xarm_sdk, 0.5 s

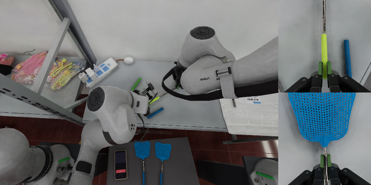R 400 -100 34, -1 -3 -100, -83 -56 2, 9. L 286 67 38, 29 -42 -86, -81 -59 1, 12. Camera 66 71 654, 42 6 -91, 7 -100 -3
right.set_servo_cartesian([400.4, -99.6, 34.1, 178.7, -1.3, -55.9])
right.set_gripper_position(80)
left.set_servo_cartesian([286.3, 66.6, 37.5, 179.3, -30.5, -53.7])
left.set_gripper_position(115)

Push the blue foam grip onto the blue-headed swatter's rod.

right.set_servo_cartesian([407.1, -114.4, 39.0, 179.9, -1.4, -54.9])
right.set_gripper_position(2)
left.set_servo_cartesian([280.8, 67.2, 31.9, 180.0, -29.9, -54.6])
left.set_gripper_position(2)
